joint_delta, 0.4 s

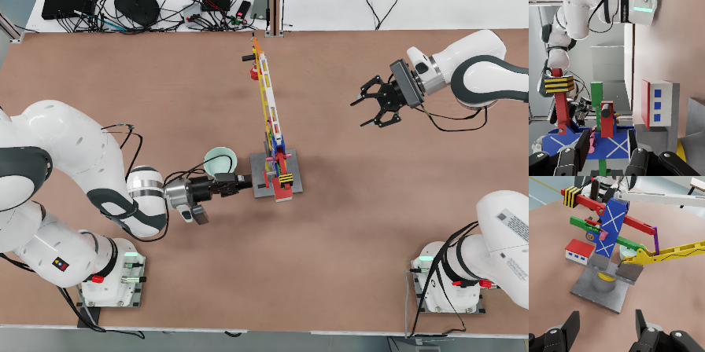R joints -82 57 100 -146 -5 141 -99, 391 -235 275, -17 78 -60, 86 41 29, 63. L joints -34 7 -14 -168 -148 97 -91, 215 84 186, 19 -98 -3, 0 3 -100, 44. Camera -124 9 1060, 38 3 -93, 2 -100 -3

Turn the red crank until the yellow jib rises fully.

R490520515495499521478501 L518524481524494490504501
